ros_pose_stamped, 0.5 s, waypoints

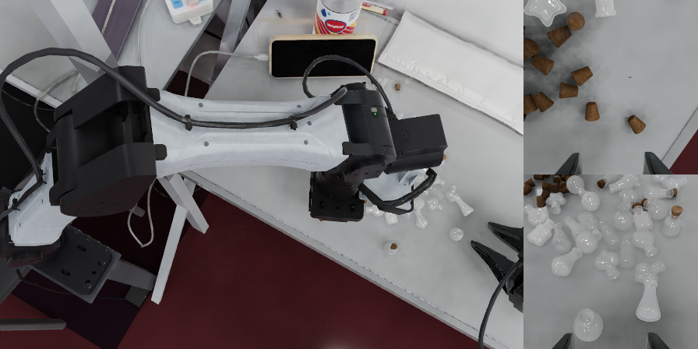R 308 -245 46, 25 85 -47, 96 -27 2, 34. L 251 -25 53, -6 -3 -100, -91 -41 7, 29. Camera 58 -22 795, 23 13 -96, 49 -87 0
right_pose: {position: {x: 0.3081, y: -0.2447, z: 0.0459}, orientation: {x: -0.681, y: -0.521, z: -0.417, w: 0.303}}
right_gripper: {position: 0.0338}
left_pose: {position: {x: 0.2515, y: -0.0248, z: 0.0530}, orientation: {x: 0.839, y: -0.543, z: -0.015, w: 0.030}}
left_gripper: {position: 0.0291}

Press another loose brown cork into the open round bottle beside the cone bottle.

right_pose: {position: {x: 0.3049, y: -0.2382, z: 0.0464}, orientation: {x: -0.677, y: -0.510, z: -0.422, w: 0.323}}
right_gripper: {position: 0.0334}
left_pose: {position: {x: 0.2623, y: -0.0117, z: 0.0439}, orientation: {x: 0.845, y: -0.535, z: -0.010, w: -0.001}}
left_gripper: {position: 0.0303}
